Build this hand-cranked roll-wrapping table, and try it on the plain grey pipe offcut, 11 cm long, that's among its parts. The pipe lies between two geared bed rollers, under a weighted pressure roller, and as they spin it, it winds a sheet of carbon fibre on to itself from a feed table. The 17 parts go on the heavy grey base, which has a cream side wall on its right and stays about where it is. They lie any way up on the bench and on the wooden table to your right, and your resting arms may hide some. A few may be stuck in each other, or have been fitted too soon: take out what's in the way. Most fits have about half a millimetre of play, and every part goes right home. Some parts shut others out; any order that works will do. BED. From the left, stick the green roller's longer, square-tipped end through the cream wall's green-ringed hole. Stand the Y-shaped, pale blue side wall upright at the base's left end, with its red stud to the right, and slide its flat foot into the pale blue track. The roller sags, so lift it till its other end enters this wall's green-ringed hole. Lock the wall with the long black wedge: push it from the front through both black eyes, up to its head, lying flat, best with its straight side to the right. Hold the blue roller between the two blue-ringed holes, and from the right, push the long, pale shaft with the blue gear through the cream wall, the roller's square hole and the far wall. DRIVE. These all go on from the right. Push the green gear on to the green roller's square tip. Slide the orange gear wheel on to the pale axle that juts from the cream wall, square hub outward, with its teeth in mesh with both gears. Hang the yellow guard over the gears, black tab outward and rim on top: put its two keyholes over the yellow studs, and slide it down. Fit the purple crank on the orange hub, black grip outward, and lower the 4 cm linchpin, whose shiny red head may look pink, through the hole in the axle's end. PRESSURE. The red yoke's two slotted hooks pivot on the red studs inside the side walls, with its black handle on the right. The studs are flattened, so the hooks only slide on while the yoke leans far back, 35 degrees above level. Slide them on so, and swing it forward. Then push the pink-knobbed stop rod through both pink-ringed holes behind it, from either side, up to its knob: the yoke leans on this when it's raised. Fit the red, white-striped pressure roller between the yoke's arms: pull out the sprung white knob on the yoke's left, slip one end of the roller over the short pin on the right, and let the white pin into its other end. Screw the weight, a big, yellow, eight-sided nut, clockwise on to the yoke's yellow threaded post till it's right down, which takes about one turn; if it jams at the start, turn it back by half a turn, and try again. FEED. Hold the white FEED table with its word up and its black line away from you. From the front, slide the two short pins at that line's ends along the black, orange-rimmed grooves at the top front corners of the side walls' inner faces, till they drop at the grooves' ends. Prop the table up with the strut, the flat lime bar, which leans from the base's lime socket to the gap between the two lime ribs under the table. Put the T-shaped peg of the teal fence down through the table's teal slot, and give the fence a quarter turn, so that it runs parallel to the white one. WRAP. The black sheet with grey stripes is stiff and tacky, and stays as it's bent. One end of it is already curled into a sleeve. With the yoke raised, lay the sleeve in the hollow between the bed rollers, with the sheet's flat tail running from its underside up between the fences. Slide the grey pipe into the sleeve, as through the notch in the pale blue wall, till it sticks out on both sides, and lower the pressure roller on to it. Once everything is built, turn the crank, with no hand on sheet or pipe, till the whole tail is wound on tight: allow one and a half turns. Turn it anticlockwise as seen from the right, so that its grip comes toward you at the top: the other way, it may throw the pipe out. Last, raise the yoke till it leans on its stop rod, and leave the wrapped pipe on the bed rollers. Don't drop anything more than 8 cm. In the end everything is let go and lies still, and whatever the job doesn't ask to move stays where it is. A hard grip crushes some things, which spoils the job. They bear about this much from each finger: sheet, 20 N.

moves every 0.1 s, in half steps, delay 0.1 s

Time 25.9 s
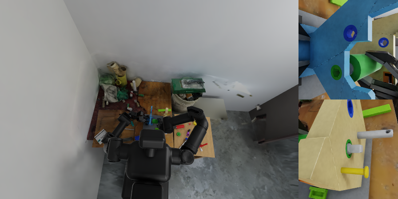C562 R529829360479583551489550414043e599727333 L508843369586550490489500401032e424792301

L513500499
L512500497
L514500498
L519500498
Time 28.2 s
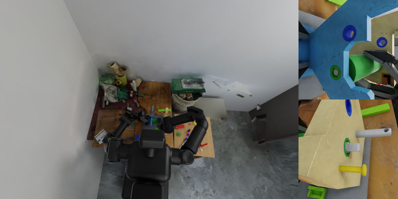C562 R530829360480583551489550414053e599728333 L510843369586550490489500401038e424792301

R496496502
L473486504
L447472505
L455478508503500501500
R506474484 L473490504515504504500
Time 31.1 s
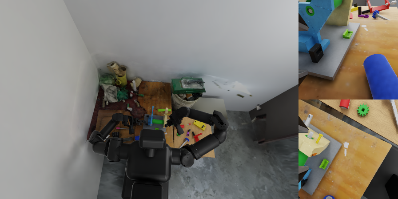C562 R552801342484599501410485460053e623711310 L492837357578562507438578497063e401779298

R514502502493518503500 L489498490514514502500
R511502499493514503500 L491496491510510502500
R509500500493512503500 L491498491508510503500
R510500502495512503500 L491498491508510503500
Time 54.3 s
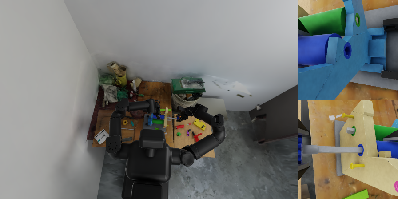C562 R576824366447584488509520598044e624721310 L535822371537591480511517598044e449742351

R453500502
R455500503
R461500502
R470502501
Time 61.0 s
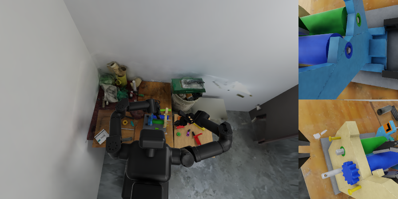C562 R572821349436577496530529591012e633722291 L534821371536591480511517598050e448741351

R508510446493520510500 L484452514
R501510449494520511500 L485448511502496499500
R494508443497524517500 L480438509500492500500
R497510451495520513500 L488450512
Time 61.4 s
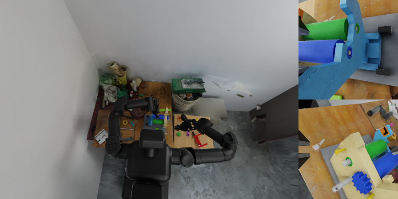C562 R571822337429570505541536584012e637727276 L530810373537591481508517598050e445736352

R491510451495520513500 L493452508500482500500
R484510441496524520500 L492446502497466503500
R490512454495516513500 L502458504497478499500
R484512461496516515500 L503460501497480499500
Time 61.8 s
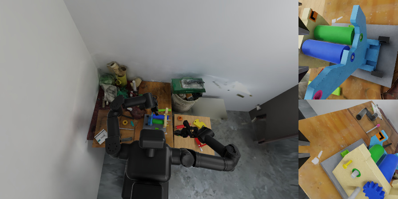C562 R569824327423562512547543577012e636733260 L528801375538592487492517598050e443734352

R474510455499524521500 L496452502496468502500
R469518437496528524500 L502436504497462499500e507492501
R465514444497526526500 L501436502496460500500e502478504
R463514449497526528500 L493436510497458503487
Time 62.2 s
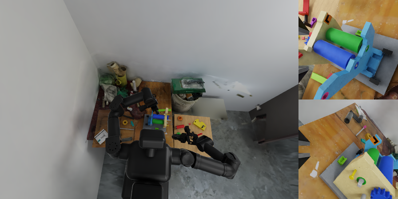C562 R562825319417548527552551569012e634737250 L527791374538592494468519593050e443733352

R464518451498526525500e474540439 L493438510497458503487
R479514470498514514500e479530455 L485448509497458503492e464440499
R494504492498506505500 L475460512498458505500e454440495
R504500505 L467474511501460506500
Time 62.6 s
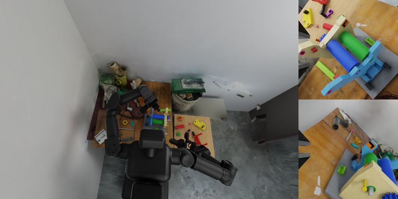C562 R557826313415539536553558562012e631741243 L525780375537593503441521578038e438725352

L468484506498462505500
L462496504498462505500
L462504504498464505500
L475506498497478503500
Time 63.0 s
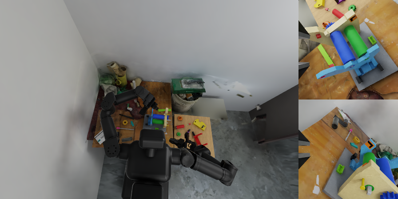C562 R557826313415539536553558562012e631741243 L518778377531594512421519558038e430721350

L482508499498488501500
L483508501500488500500
L481510502498488501500
L486510498498490501500
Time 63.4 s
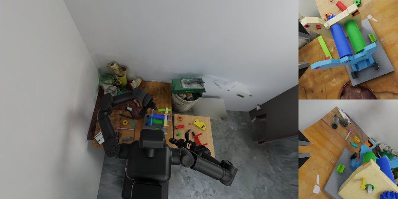C562 R558827313415539536553558562012e631741242 L515780377529595514416518551038e425722348

L488508499498490501500
L490506498498492501500
L489506501500494500500
L489508501500494500500
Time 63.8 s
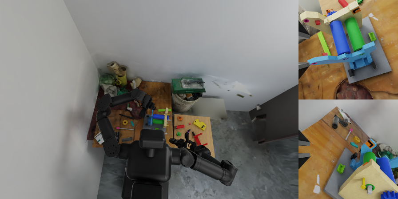C562 R558827313415539536553558562012e631741242 L513781377528595515413518546038e423723348

L491506500498494501500
L496504500
hold
hold
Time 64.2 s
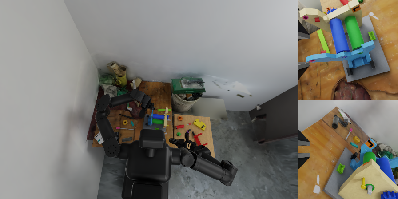C562 R558827313415539536553558562012e631741242 L512782377527595515412518544038e420724346

hold
L475518503498482501500
L450536506499466503500
L439546502497462503500
L441546501495462504500
L441544501495462504500
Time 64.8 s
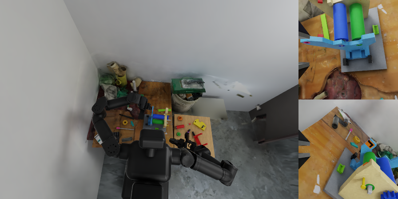C562 R558827313415539536553558562012e631741242 L501789379520596521403517518038e412728342

L441544501497462503500
L443546500497462503500
L443546500495462504500
L441544501495464504500
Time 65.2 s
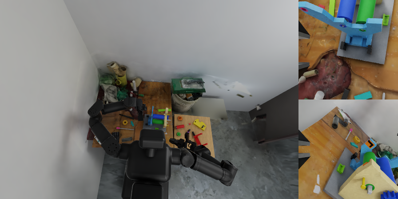C562 R558827313415539536553558562012e631741242 L489798380511597523402514489038e404733337

L441544501497462503500e471532471
L441544501497462503500e476534472
L445544499497462503500
L444542502497462503500
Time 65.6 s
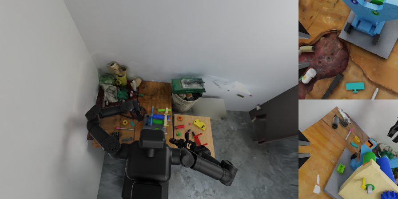C562 R558827313415539536553558562012e631741242 L476807381502597524408511461038e399738332

L443544500495462504500
L441544501495462504500
L442544503497462503500
L440546504497460503500
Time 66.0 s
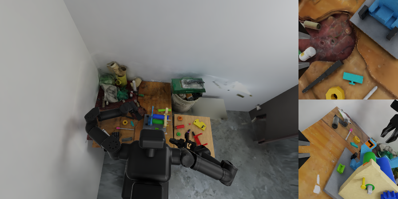C562 R558827313415539536553558562012e631741242 L463817382492598520425507434038e397742328

L440546504497462503500
L440546504497462503500
L440544504497460503500
L446542503495464504500
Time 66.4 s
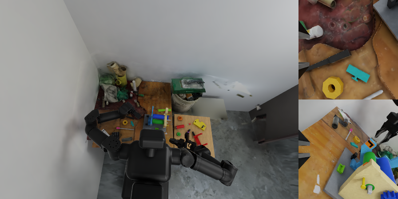C562 R558827313415539536553558562012e631741242 L452825383485598515444505417038e396745326

L455534503497470503500
L467526504499476503500e501522493
L484514503500488500500e501516493
L487512501500490500500
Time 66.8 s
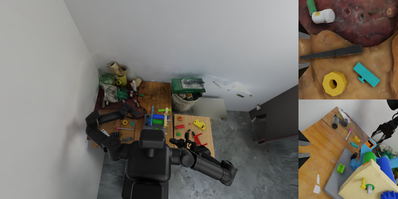C562 R558827313415539536553558562012e631741242 L444830383481598511458502409038e396748325

L482512504500488500500
L482512504500488500500
L486510504500490500500
L491508504500492500500
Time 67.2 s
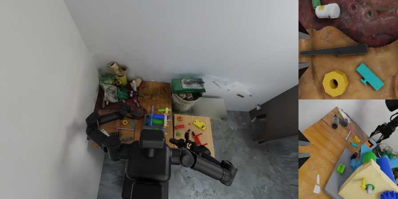C562 R558827313415539536553558562012e631741242 L441833383480597509466501406038e396750324

L494506505500492500500
L494504505500494500500
L493504503500494500500
L493506503500494500500
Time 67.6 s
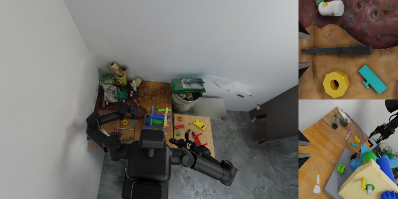C562 R558827313415539536553558562012e631741242 L439834383479597507470501405038e396750324

L497504503
hold
L502500504
hold
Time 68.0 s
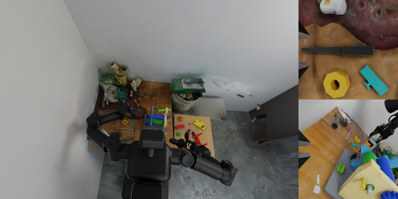C562 R558827313415539536553558562012e631741242 L438835384478597507472500404038e397751324

hold
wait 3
L529506491
L556514483500498500500
L572520475
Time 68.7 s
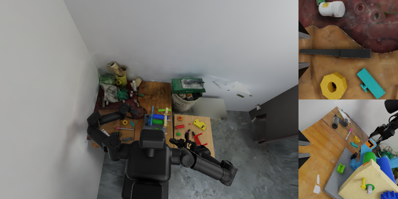C562 R558827313415539536553558562012e631741242 L444836383479597507473501404038e399752326

L546514481
L544514482
L554516479
L566518476498500501500
